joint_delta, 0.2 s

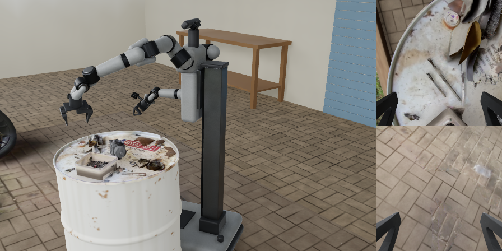R joints 6 15 1 -97 -1 41 1, 579 -295 -87, 71 -17 -68, -1 -97 24, 89. L joints -48 93 -55 -65 32 2 -69, 343 635 169, 19 -17 -97, -64 -76 1, 89. Torso joints 680. Base. Camera -834 2042 794, 38 -86 -34, -92 -40 0

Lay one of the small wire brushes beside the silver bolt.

R500500500500500500500499 B505505500
